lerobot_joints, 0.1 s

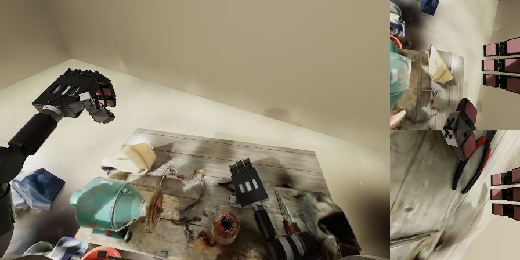R joints 96 -95 -96 -64 -14 -24 -17, 543 -214 31, 48 64 -60, 82 -57 4, 83, tips -30 89 164, -4 176 199, -8 199 174, -6 219 146. L joints 43 68 100 120 -15 -67 162, 603 298 440, 43 -84 -33, -82 -51 25, 65, tips -26 -97 159, -18 -165 176, -26 -185 150, -24 -204 122. Torso joints 125. Base. Camera 109 1 844, 71 0 -71, 0 -100 0
{"right_j1.pos": 96.1, "right_j2.pos": -94.8, "right_j3.pos": -96.2, "right_j4.pos": -63.8, "right_j5.pos": -13.6, "right_j6.pos": -24.3, "right_j7.pos": -16.5, "right_grip.pos": 71, "right_thumb_x.pos": -29.6, "right_thumb_y.pos": 89.1, "right_thumb_z.pos": 163.7, "right_index_x.pos": -4.2, "right_index_y.pos": 175.7, "right_index_z.pos": 199.0, "right_middle_x.pos": -7.6, "right_middle_y.pos": 199.0, "right_middle_z.pos": 173.9, "right_ring_x.pos": -5.8, "right_ring_y.pos": 219.1, "right_ring_z.pos": 145.6, "left_j1.pos": 42.6, "left_j2.pos": 68.2, "left_j3.pos": 100.1, "left_j4.pos": 120.0, "left_j5.pos": -14.8, "left_j6.pos": -66.7, "left_j7.pos": 161.8, "left_grip.pos": 53, "left_thumb_x.pos": -25.7, "left_thumb_y.pos": -96.7, "left_thumb_z.pos": 159.0, "left_index_x.pos": -18.0, "left_index_y.pos": -164.8, "left_index_z.pos": 175.7, "left_middle_x.pos": -26.1, "left_middle_y.pos": -185.3, "left_middle_z.pos": 150.1, "left_ring_x.pos": -24.5, "left_ring_y.pos": -204.0, "left_ring_z.pos": 121.9, "t1.pos": 124.8, "forward.pos": 0.0, "left.pos": 0.0, "turn_left.pos": 0.0}

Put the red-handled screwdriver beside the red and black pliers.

{"right_j1.pos": 95.7, "right_j2.pos": -94.5, "right_j3.pos": -96.9, "right_j4.pos": -66.8, "right_j5.pos": -13.4, "right_j6.pos": -21.8, "right_j7.pos": -16.3, "right_grip.pos": 70, "right_thumb_x.pos": -29.6, "right_thumb_y.pos": 89.1, "right_thumb_z.pos": 163.7, "right_index_x.pos": -4.2, "right_index_y.pos": 175.7, "right_index_z.pos": 199.0, "right_middle_x.pos": -7.6, "right_middle_y.pos": 199.0, "right_middle_z.pos": 173.9, "right_ring_x.pos": -5.7, "right_ring_y.pos": 219.1, "right_ring_z.pos": 145.6, "left_j1.pos": 42.6, "left_j2.pos": 68.2, "left_j3.pos": 100.1, "left_j4.pos": 120.0, "left_j5.pos": -14.8, "left_j6.pos": -66.7, "left_j7.pos": 161.8, "left_grip.pos": 53, "left_thumb_x.pos": -25.9, "left_thumb_y.pos": -96.7, "left_thumb_z.pos": 158.9, "left_index_x.pos": -18.2, "left_index_y.pos": -164.7, "left_index_z.pos": 175.6, "left_middle_x.pos": -26.2, "left_middle_y.pos": -185.2, "left_middle_z.pos": 150.0, "left_ring_x.pos": -24.5, "left_ring_y.pos": -203.9, "left_ring_z.pos": 121.9, "t1.pos": 124.8, "forward.pos": 0.0, "left.pos": 0.0, "turn_left.pos": 0.0}
